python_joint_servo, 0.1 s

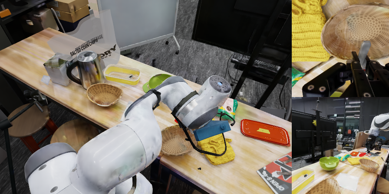R joints 12 -41 -20 -147 -1 112 -72, 359 -19 156, 8 22 -97, -92 38 1, 12. Camera -95 -254 860, 45 52 -73, 75 -66 0
arm.servo_j([0.216, -0.715, -0.352, -2.574, -0.010, 1.946, -1.248])
arm.gripper.move(0.012)

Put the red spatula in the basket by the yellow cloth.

arm.servo_j([0.177, -0.784, -0.418, -2.706, -0.050, 2.019, -1.333])
arm.gripper.move(0.000)
